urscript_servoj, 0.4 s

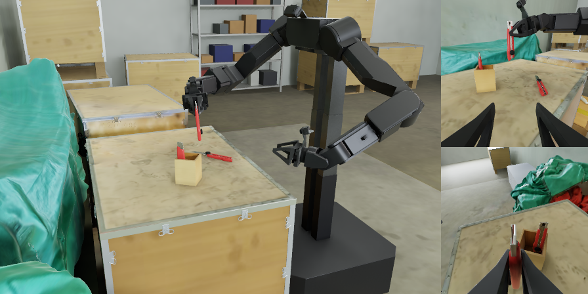R joints -49 14 52 -62 -52 41 25, 643 67 237, 21 92 -33, 96 -25 -9, 13. L joints -19 -50 -16 87 25 -30 43, 402 290 137, 70 -71 8, -71 -70 0, 48. Torso joints 51. Base. Camera 1046 1471 628, -32 -88 -34, -94 34 0
servoj([-0.8568, 0.2516, 0.9058, -1.0883, -0.8994, 0.7160, 0.4320]) # right
rq_move(223) # right
servoj([-0.3359, -0.8800, -0.2781, 1.5262, 0.4424, -0.5160, 0.7528]) # left
rq_move(131) # left
set_torso([0.051])
set_base([0.000, 0.000, 0.0000])

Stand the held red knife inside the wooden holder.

servoj([-0.8568, 0.2361, 0.9067, -1.0865, -0.8731, 0.6567, 0.4304]) # right
rq_move(255) # right
rq_move(127) # left
